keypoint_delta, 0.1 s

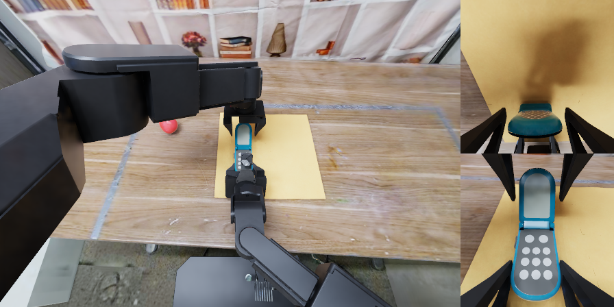R 33 526 266, 0 44 90, 100 -1 0, 52. L 34 494 367, 1 98 -19, 100 -1 -2, 67. Base. Camera 545, -1 86 51, 100 1 0

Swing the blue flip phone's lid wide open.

R500500500540500500459500499 L499501501503500501494499500 B500500500
